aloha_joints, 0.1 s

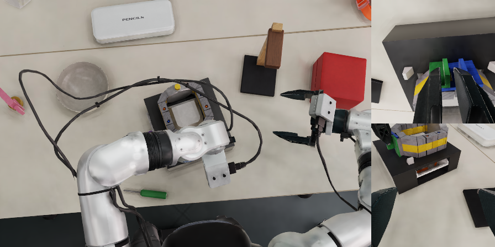R joints -53 -79 77 35 90 -31 76, 291 -211 111, 33 89 -31, 94 -35 -1, 82. L joints -116 24 -96 0 -9 6 -70, 251 -33 96, 13 5 -99, -18 98 3, 14. Camera 93 22 938, 24 -3 -97, -12 -99 0
[-2.025, 0.423, -1.673, -0.001, -0.149, 0.109, -1.214, 0.17, -0.923, -1.379, 1.353, 0.617, 1.578, -0.547, 1.331, 1.00]

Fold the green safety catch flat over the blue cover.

[-2.028, 0.428, -1.667, -0.010, -0.152, 0.123, -1.213, 0.24, -0.923, -1.379, 1.353, 0.617, 1.578, -0.547, 1.331, 1.00]
